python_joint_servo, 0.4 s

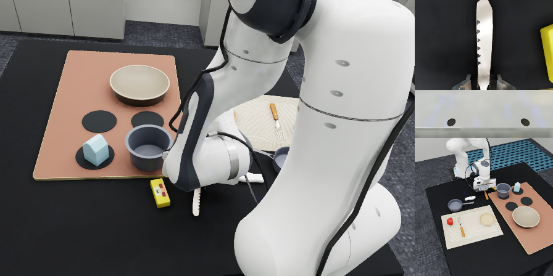R joints 16 18 0 -163 1 182 70, 325 90 23, 0 0 -100, 18 98 0, 16. Camera -202 251 727, 69 -21 -69, -15 -98 15
arm.servo_j([0.271, 0.316, 0.002, -2.853, 0.022, 3.176, 1.221])
arm.gripper.move(0.016)

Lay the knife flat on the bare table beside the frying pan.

arm.servo_j([0.232, 0.169, 0.012, -2.897, 0.029, 3.068, 1.177])
arm.gripper.move(0.000)
